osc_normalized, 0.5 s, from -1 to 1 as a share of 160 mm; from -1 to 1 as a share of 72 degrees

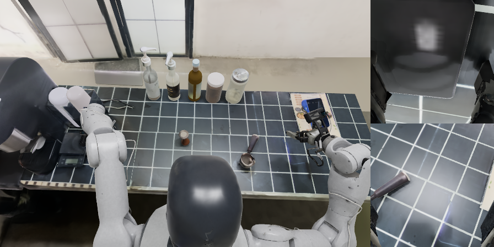R 456 -436 243, 75 33 -57, 40 -91 1, 121. L 428 441 11, -13 -1 -99, 99 10 -13, 100. Camera 16 22 1070, 46 3 -89, 5 -100 -1

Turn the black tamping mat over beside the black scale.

[0.000, 0.000, 0.000, 0.000, 0.000, 0.000, -1.00, -0.197, -0.019, 0.013, 0.000, 0.001, 0.000, -0.66]
